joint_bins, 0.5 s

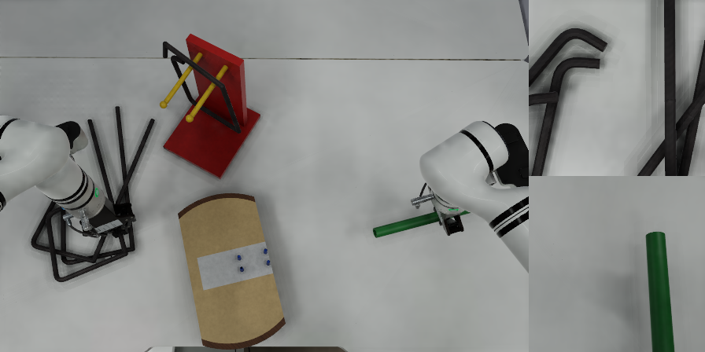R joints 43 98 -113 -62 -145 -89 285, 378 -319 60, 6 -26 -96, -97 -25 1, 18. L joints -51 -95 126 41 107 72 -217, 360 251 30, -8 -8 -99, 36 -93 4, 8. Camera 156 -1 864, 34 -1 -94, 0 -100 1

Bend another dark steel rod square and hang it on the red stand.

128 128 128 128 128 128 128 0 137 141 130 171 131 138 102 0
